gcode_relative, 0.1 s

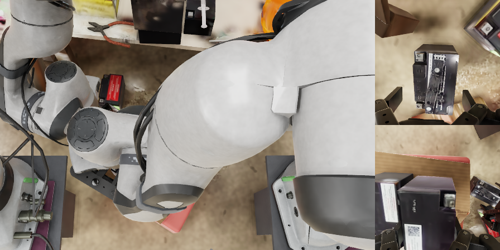R 78 69 332, 8 -13 -99, 52 85 -7, 66. L 206 203 100, -13 -8 -99, 56 -83 -1, 88. Camera -108 6 1216, 29 -7 -95, -2 -100 7

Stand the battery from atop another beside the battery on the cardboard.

T1 G91 G1 X0.2 Y0.4 Z-3.9 A0.0 B0.0 C0.0 S26.2
T2 G91 G1 X-0.1 Y-0.5 Z-3.0 A0.0 B0.0 C0.0 S88.4
